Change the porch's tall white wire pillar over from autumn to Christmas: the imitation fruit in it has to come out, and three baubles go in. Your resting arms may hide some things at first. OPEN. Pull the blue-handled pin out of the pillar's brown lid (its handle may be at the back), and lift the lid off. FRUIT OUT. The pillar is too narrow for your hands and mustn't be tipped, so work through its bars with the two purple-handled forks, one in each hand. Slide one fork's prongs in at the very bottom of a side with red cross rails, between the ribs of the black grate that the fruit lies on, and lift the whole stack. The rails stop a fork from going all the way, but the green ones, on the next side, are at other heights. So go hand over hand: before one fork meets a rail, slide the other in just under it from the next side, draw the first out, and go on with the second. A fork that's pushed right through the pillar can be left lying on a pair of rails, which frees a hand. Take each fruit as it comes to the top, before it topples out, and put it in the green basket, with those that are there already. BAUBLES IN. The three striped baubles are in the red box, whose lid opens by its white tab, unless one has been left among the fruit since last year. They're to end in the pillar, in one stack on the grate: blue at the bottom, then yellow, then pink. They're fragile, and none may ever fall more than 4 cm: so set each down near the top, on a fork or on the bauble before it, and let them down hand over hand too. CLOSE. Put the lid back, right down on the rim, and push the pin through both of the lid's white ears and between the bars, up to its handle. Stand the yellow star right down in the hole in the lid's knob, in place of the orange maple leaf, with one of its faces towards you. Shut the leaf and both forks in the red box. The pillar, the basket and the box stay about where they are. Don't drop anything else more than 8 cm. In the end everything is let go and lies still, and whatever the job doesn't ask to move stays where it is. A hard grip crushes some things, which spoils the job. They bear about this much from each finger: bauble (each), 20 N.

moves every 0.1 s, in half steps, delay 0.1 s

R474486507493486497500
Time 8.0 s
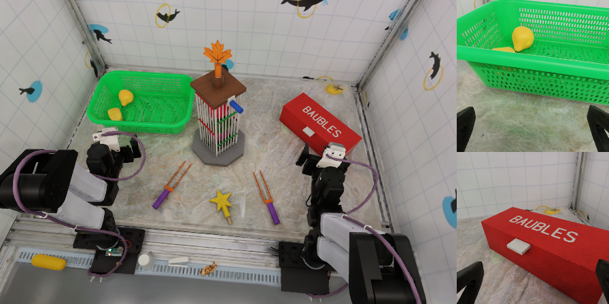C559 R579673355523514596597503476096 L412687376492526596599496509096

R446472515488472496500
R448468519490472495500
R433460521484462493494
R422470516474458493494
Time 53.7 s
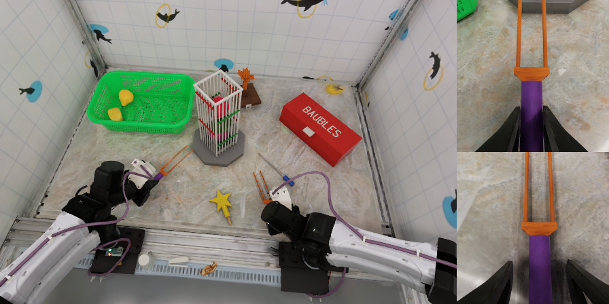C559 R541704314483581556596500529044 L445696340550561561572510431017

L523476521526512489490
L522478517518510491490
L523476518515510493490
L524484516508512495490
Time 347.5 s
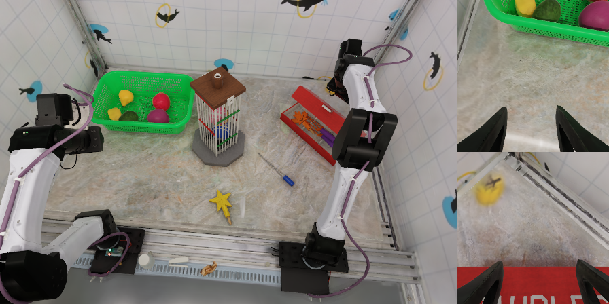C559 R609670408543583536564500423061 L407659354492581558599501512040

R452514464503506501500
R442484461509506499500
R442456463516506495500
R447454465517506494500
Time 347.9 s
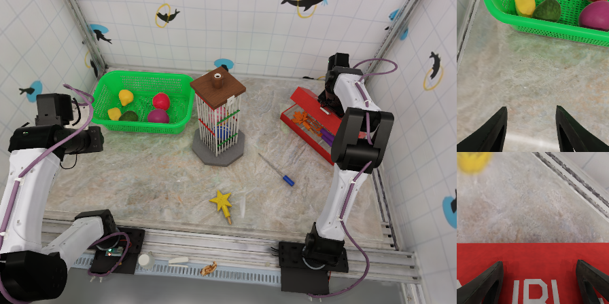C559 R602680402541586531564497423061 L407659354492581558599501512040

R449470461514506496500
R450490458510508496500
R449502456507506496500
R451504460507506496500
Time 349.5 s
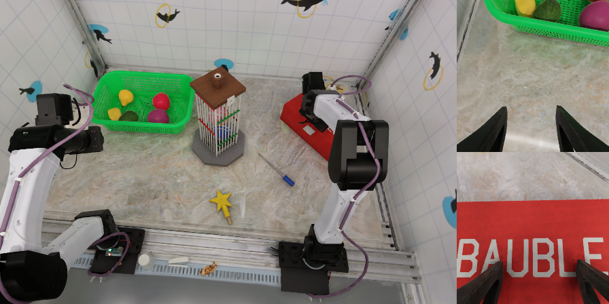C559 R587683392546580539563502423061 L407659354492581558599501512040

R479522466485500507500
R479522466485500507500
R480522465485500507500
R479522466485500507500
R483520468487500506500
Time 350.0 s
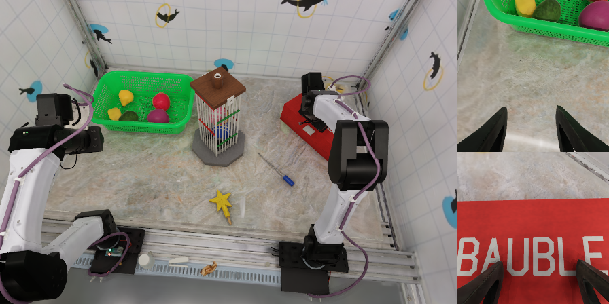C559 R587683392546579540563502423061 L407659354492581558599501512040

R486520471487500506500
R490520473487500506500
R494520475486500504500
R497520476486500504500
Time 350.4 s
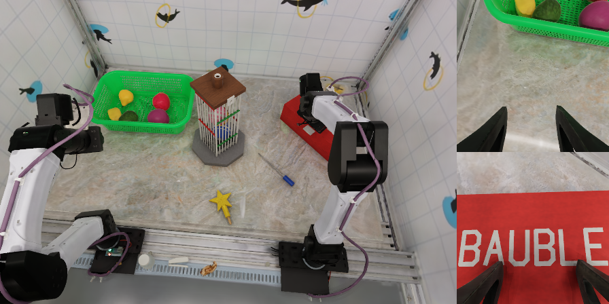C559 R585683391546580539563502422061 L407659354492581558599501512040

R496518479488500503500
R497518481488500503500
R498518482488500503500
R499518484489500502500
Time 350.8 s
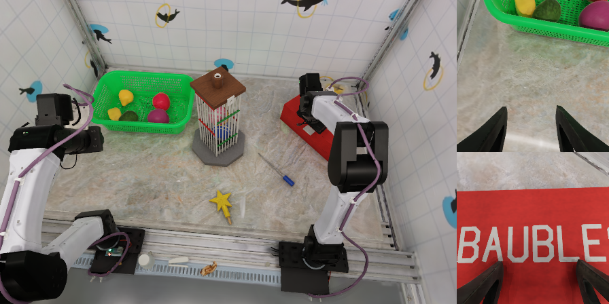C559 R585683390545580539563502422061 L407659354492581558599501512040

R499518484489500502500
R499518484489500502500
R499518484489500502500
R499518484489500502500
R499518484489500502500
R499518484489500502500
R499518484489500502500
R499518484489500502500
R493492478489500502500
R486464474489500502500
R479440466491488501500
R478414469500478500500
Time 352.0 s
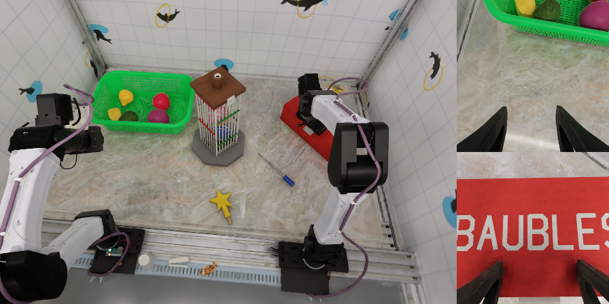C559 R583683387543583535563499423061 L407659354492581558599501512040

R481406474510464496500
R488404484522456493500
R490416492527450490494
R489428502531446490494
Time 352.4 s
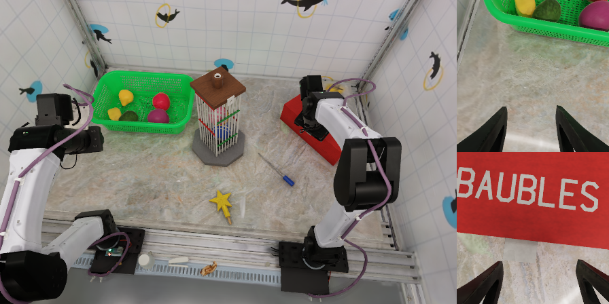C559 R577678375533588534574498433060 L407659354492581558599501512040

R490436514536442489488
R491436522541442491488
R491436527546442490492
R495438529547442489500
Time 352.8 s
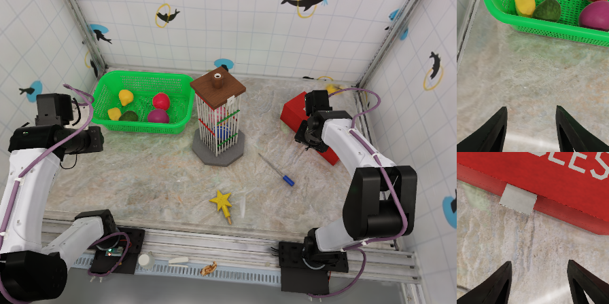C559 R573679364519590540589501455045 L407659354492581558599501512040

R494442528549442491500
R494446528550442490500
R493448526550442490500
R491450527552440489500
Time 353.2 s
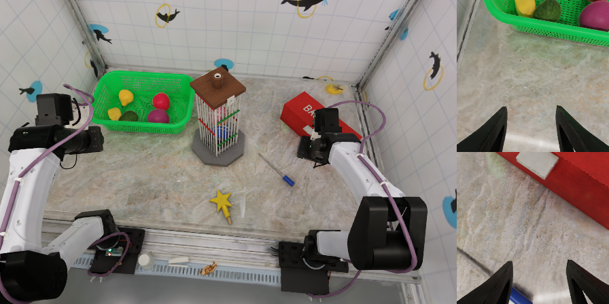C559 R570683356504589546598507479044 L407659354492581558599501512040

R491452527552440489500
R492454524555440489500
R491456522555440489500
R492456521554438488500
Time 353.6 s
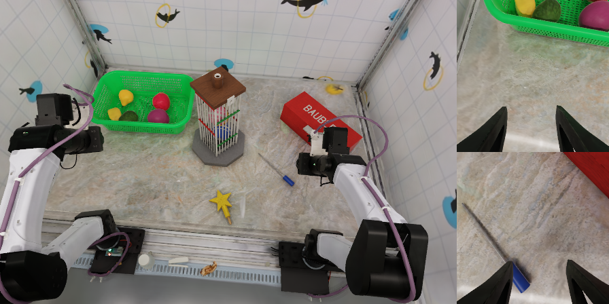C559 R567688347486586549599513505044 L407659354492581558599501512040

R491456522554436488500
R491458520555438487500
R499452532551452484500
R500452531551454484500
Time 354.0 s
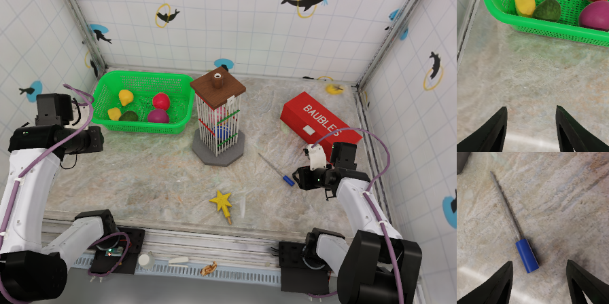C559 R564692340469581549594517530044 L407659354492581558599501512040

R504452533549458484500
R506462525544460484500
R508462528540468484500
R510462527537472484500
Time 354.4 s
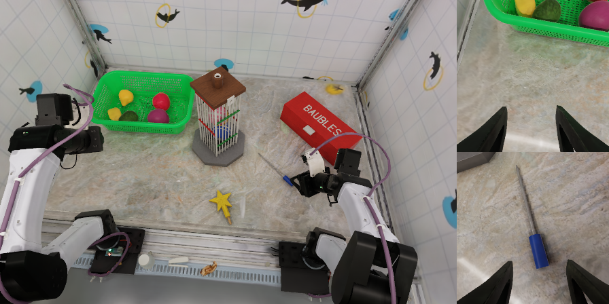C559 R561692338459576550587516547044 L407659354492581558599501512040

R511466526535476485500
R513470525533476484500
R512472523533478484500
R513472525533478484500
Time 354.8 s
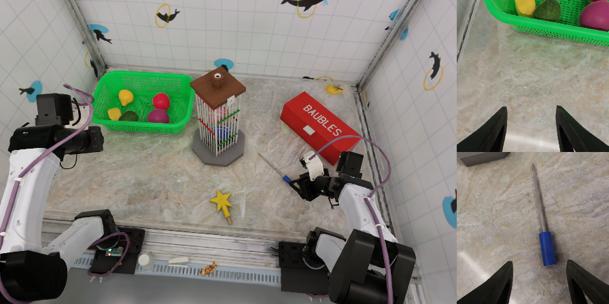C559 R560692336453574548581515556044 L407659354492581558599501512040

R514474522531478485500
R516472525531482485500
R519472530529486486500
R520474535526490486500
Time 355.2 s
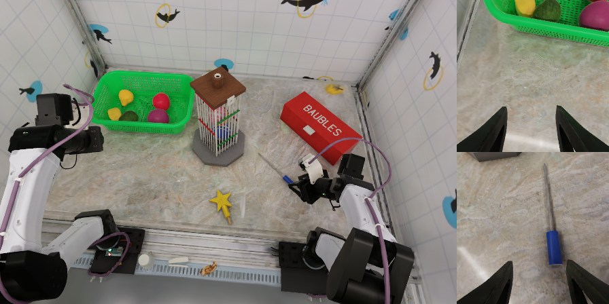C559 R559692334450572547577513563044 L407659354492581558599501512040

R522474536526494486500
R523474537526496486500
R523472537526496486500
R521474534522496486500
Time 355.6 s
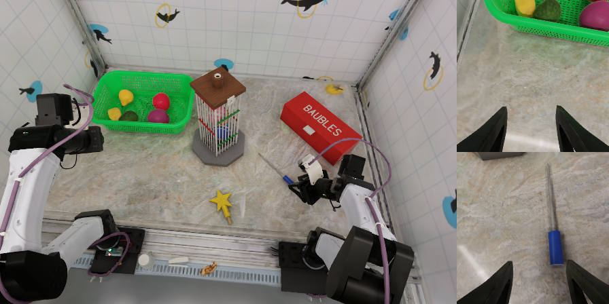C559 R559692334449572547575512565044 L407659354492581558599501512040

R519474533521498489500
R516474533520500490500
R514476529516500492500
R509480522513500494500
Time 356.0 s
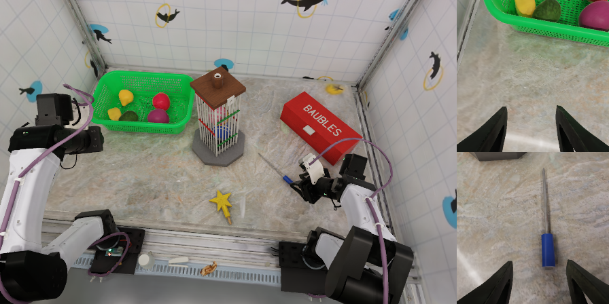C559 R561691336450571550575505566044 L407659354492581558599501512040

R506490513505500497500
R502498503
hold
hold
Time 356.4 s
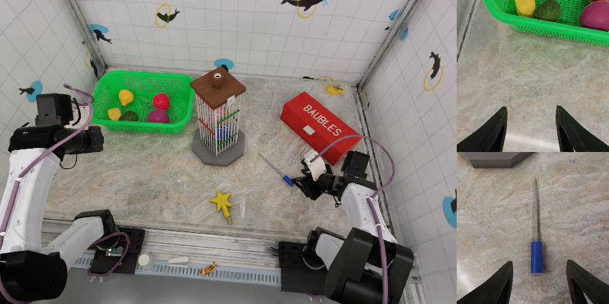C559 R562689338452570553575501566044 L407659354492581558599501512040

hold
R501516521506504499500
R503528543514506496500
R498548542510506496500
R490564525
R494552513
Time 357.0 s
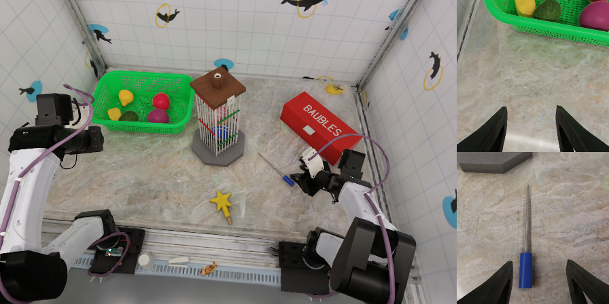C559 R561691343452567557574496567044 L407659354492581558599501512040

R497546507498506497500
R498542504496506498500
R496544498494504499500
R495544489490504499500
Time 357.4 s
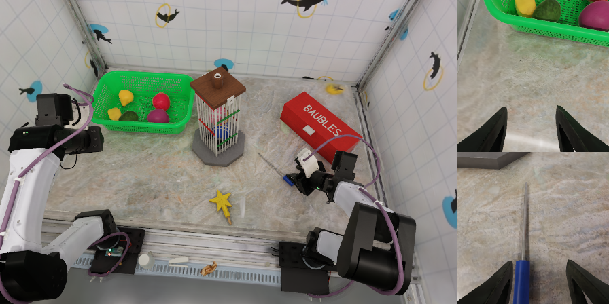C559 R560696346452566558574495567044 L407659354492581558599501512040

R495540484490504499500
R496540482488504500500
R493542478486504500500
R492542476486504500500
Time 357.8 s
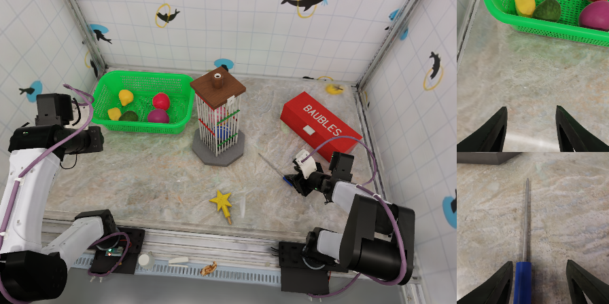C559 R559699346452566557574496567044 L407659354492581558599501512040

R491542475486502500500
R494538475487504501500
R498534478488504500500
R499528479490504499500
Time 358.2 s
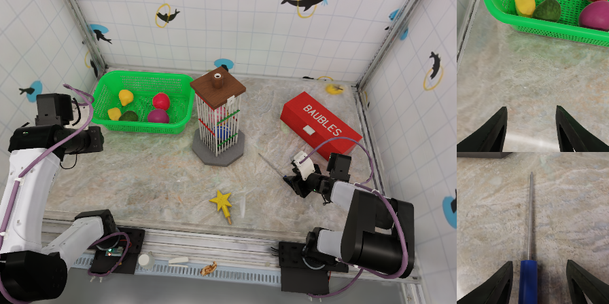C559 R558701345451567555574498568044 L407659354492581558599501512040

R499526479490504499500
R499528479490504499500
R499528479490504499500
R498524482490504499500
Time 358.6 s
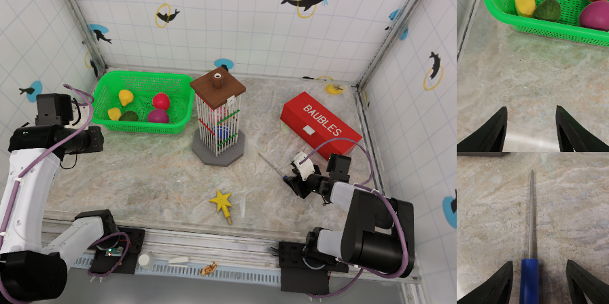C559 R558702344451568555574499567044 L407659354492581558599501512040

R499514491493502500500
R501504497
hold
hold
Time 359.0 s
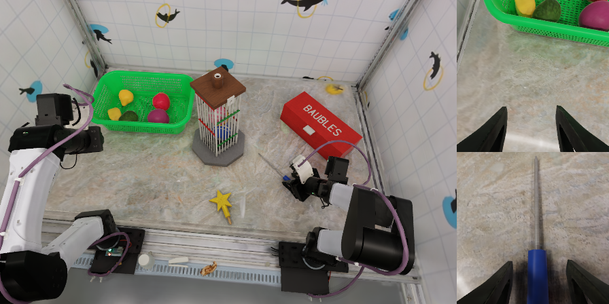C559 R558704343452570553575501567044 L407659354492581558599501512040

hold
R500500500500500500494
R500498500500500500494
R500500500500500500488
R500500500500500500488
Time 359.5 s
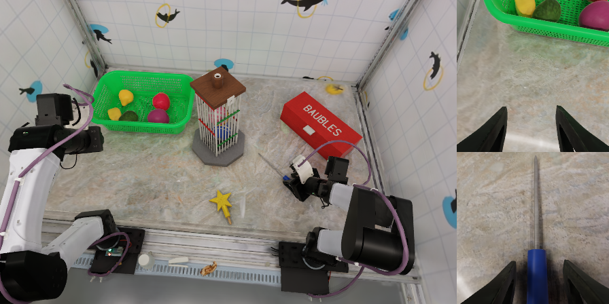C559 R558704343452570553575501567037 L407659354492581558599501512040

R500500500500500500488
R500498500500500500488
R500500500500500500488
R500500500500500500489
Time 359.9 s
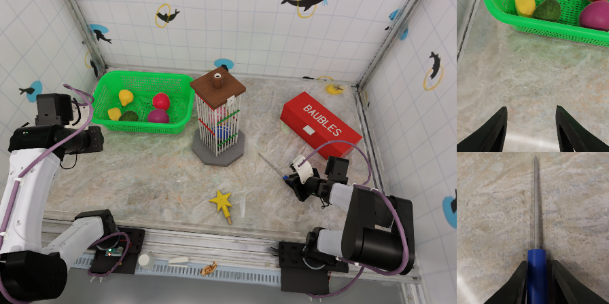C559 R558704343452570553575501567018 L407659354492581558599501512040

R500500500500500500491
R500500500500500500492
R500500500500500500495
R500500500500500500504
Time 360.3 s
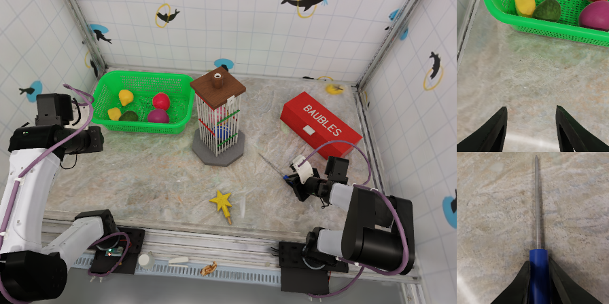C559 R558704343452570553575501567015 L407659354492581558599501512040

R496484482488502503500
R492470465478502507500
R488442465480506506500
R487426472485508507500
